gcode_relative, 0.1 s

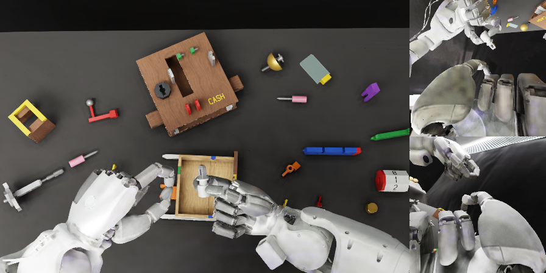R 357 -16 215, 18 77 61, -31 -55 78, 18, tips -46 -79 193, -43 -103 192, -23 -75 100, -5 -78 94, 15 -85 83. L 358 33 280, 19 -84 -50, 92 -1 38, 0, tips -34 93 187, -35 98 186, -17 77 102, 2 78 96, 21 80 84. Camera 260 -6 1026, 23 -3 -97, -11 -99 0

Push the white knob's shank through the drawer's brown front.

T1 G91 G1 X0.0 Y0.0 Z0.0 A0.0 B0.0 C0.0 S0.0
T2 G91 G1 X2.9 Y0.6 Z-4.7 A0.3 B1.1 C0.5 S0.0
